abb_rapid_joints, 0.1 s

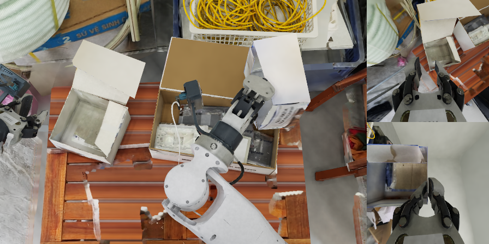R joints -74 -89 37 -92 -173 -17 87, 479 -101 321, 84 -54 9, -4 10 99, 1. L joints 97 -64 -108 -103 48 -40 -60, 446 359 201, 64 -38 -67, -50 -87 0, 34. Camera 127 33 1111, 32 2 -95, 5 -100 0
T_ROB_R: MoveAbsJ [-74.0,-88.6,36.9,-92.3,-172.5,-16.7,87.2], vmax, fine, tool0;
T_ROB_R: g_MoveTo 1.5;
T_ROB_L: MoveAbsJ [97.2,-63.7,-108.1,-103.3,48.0,-40.1,-60.3], vmax, fine, tool0;
T_ROB_L: g_MoveTo 34.1;

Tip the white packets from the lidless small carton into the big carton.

T_ROB_R: MoveAbsJ [-76.1,-88.2,45.6,-103.1,-162.8,-17.4,84.6], vmax, fine, tool0;
T_ROB_R: g_MoveTo 0.0;
T_ROB_L: g_MoveTo 34.0;
